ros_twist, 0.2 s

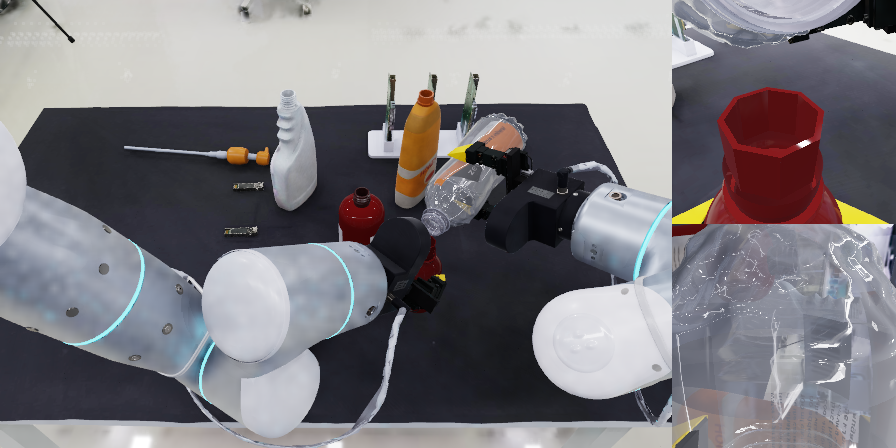R 659 -176 170, 73 62 -26, 18 19 96, 73. L 567 -114 71, 53 -59 -61, -74 -67 -1, 51. Camera 116 19 689, 67 -2 -75, -5 -100 -2

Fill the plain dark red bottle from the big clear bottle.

right_twist: {linear: {x: -0.005, y: 0.007, z: -0.025}, angular: {x: 0.50, y: 0.60, z: -0.02}}
right_gripper: {position: 0.031}
left_twist: {linear: {x: 0.000, y: 0.000, z: 0.000}, angular: {x: 0.00, y: 0.00, z: 0.00}}
left_gripper: {position: 0.011}
